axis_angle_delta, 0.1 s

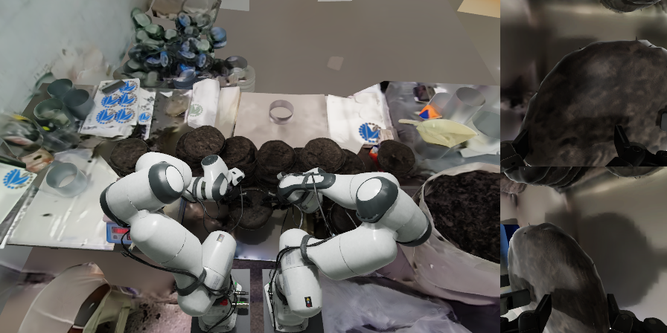R 362 -72 181, -1 59 -81, -16 -80 -58, 65. L 363 56 173, -15 -32 -94, -7 -94 33, 90. Camera -189 16 1408, 53 -1 -85, -1 -100 0

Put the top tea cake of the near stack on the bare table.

right position: -1.8 6.7 -3.1; rotation: 0.90 0.13 0.42 5.0; gripper: 6.5
left position: -1.2 -1.8 -3.8; rotation: -0.86 -0.05 0.50 4.2
